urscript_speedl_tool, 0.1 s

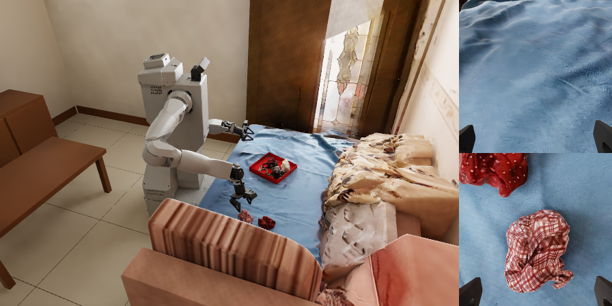R 82 1205 1231, 23 95 -23, -70 0 -71, 86. L 178 1229 2026, 93 34 -13, -15 2 -99, 89. Base. Camera 1302, 0 56 83, 100 0 0

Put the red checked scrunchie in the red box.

speedl(in_tool([0.010, 0.000, 0.027, 0.02, 0.01, 0.03]), a=5) # right
rq_move(8) # right
speedl(in_tool([0.000, 0.000, 0.000, 0.00, 0.00, 0.00]), a=5) # left
rq_move(2) # left
set_base([0.000, 0.000, 0.00])
